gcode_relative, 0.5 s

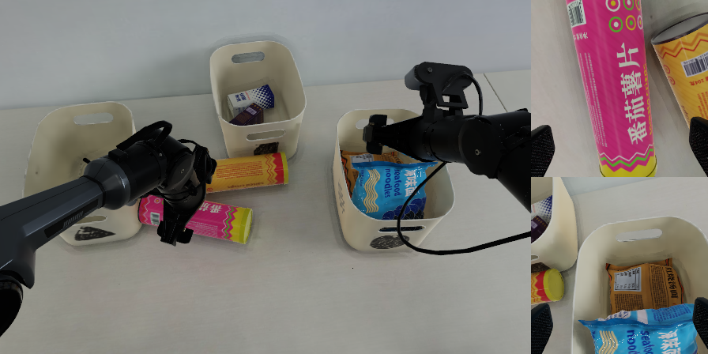R 352 -266 242, 68 6 -73, -9 -98 -16, 104. L 345 75 113, 27 -8 -96, 88 -39 28, 94. Camera -37 -4 728, 57 -7 -82, -12 -99 0

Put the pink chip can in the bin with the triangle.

T1 G91 G1 X-49.0 Y-32.9 Z2.7 A-4.7 B-2.8 C-0.8 S104.9
T2 G91 G1 X4.6 Y-10.0 Z-7.0 A-0.6 B2.7 C3.1 S93.5
